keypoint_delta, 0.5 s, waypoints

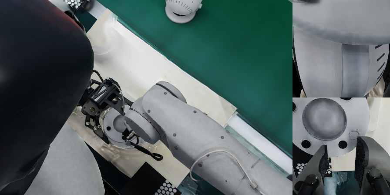R -25 932 239, -19 97 16, 66 0 75, 29. L -68 1027 249, 74 19 -64, -63 -12 -77, 91. Camera 1098, 0 95 31, 100 0 0

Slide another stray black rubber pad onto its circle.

R501509500507500510491500491 L500500500504501506496499495
